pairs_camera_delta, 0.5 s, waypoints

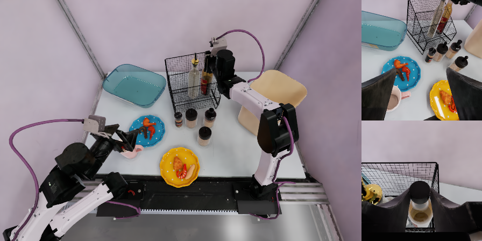R 136 -294 833, -20 -77 60, 98 -20 7, 32. L -197 28 618, 37 -75 55, 91 19 -36, 86. Camera 849, -3 -51 -86

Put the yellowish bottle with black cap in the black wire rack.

R: position x=+0 y=+6 z=+11 rotation rx=+1.2 ry=-0.7 rz=+0.4 grip=-32 | L: position x=+0 y=+0 z=+0
